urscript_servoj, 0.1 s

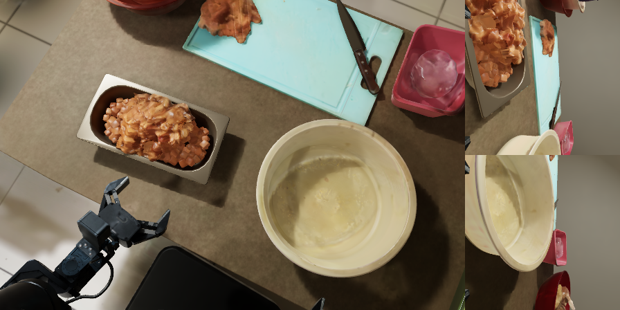R joints 71 -9 -5 -150 -7 4 3, 251 -226 125, 95 15 -29, 15 -99 0, 107. L joints 71 12 7 -150 9 5 -1, 250 232 119, 95 -13 -30, -14 -99 0, 107. Camera 224 25 902, 22 12 -97, 49 -87 0
servoj([1.2354, -0.1604, -0.0948, -2.6159, -0.1230, 0.0699, 0.0535]) # right
rq_move(0) # right
servoj([1.2445, 0.2041, 0.1187, -2.6172, 0.1655, 0.0877, -0.0249]) # left
rq_move(0) # left

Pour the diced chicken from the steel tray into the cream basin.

servoj([1.2324, -0.1716, -0.1201, -2.6234, -0.1608, 0.0892, 0.0825]) # right
servoj([1.2435, 0.2056, 0.1431, -2.6245, 0.1869, 0.0981, -0.0346]) # left
